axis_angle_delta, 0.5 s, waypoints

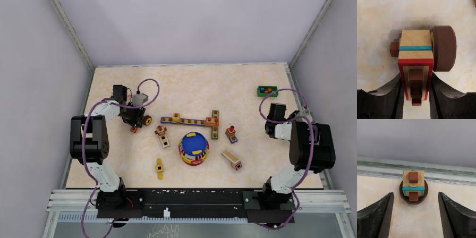R 288 -496 61, 11 -96 -26, -99 -12 2, 64. L 357 264 24, 30 -35 -89, -55 -82 14, 31. Camera -157 25 959, 50 4 -87, 1 -100 -4

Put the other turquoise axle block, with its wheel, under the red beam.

right position: 0.5 -0.1 0.1; rotation: 0.21 -0.96 0.17 1.2; gripper: 6.5
left rotation: 0.71 -0.12 -0.69 0.1; gripper: 1.7
